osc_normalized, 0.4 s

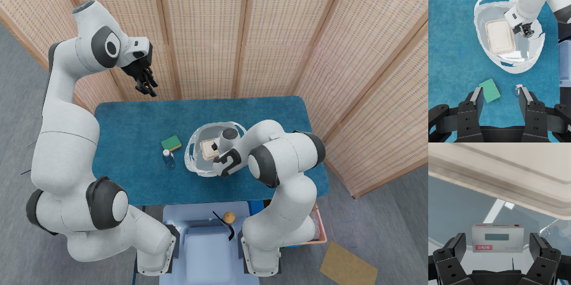R 386 -91 25, -1 0 -100, 56 -83 0, 69. L 467 213 548, 3 -34 -94, -100 -8 0, 40. Camera -134 -8 1198, 49 -1 -87, 0 -100 2

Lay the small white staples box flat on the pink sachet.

[-0.002, 0.000, 0.001, 0.002, -0.006, -0.001, 0.32, 0.000, 0.000, 0.000, 0.000, 0.000, 0.000, 0.06]
